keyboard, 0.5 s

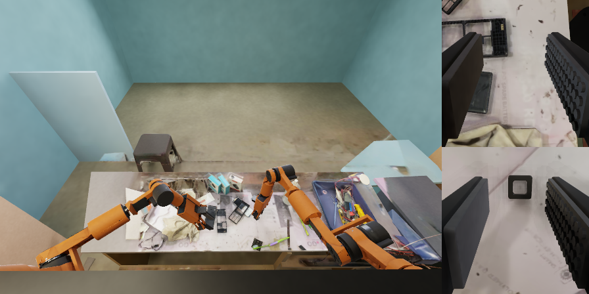R 187 918 439, -1 100 0, 67 1 74, 32. L -46 827 358, 52 85 -2, -2 0 -100, 37. Base. Camera 956, 0 71 71, 100 0 0

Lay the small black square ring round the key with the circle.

R> d1 f9 w1 e1 z2 L> z2
